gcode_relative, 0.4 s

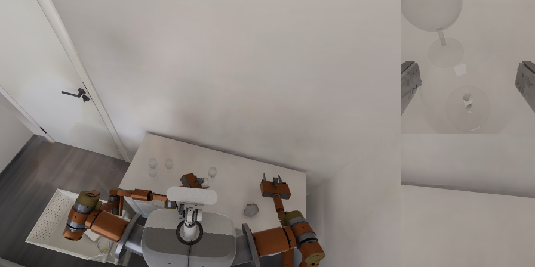R 424 -462 130, 93 -1 -37, -3 -100 -3, 84. L 354 -47 97, 48 -61 -63, -79 -62 0, 55. Camera -159 -29 1416, 56 2 -83, 8 -100 3

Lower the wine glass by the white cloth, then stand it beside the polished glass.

T2 G91 G1 X-0.8 Y-1.3 Z1.4 A-0.1 B-0.2 C-0.2 S84.0
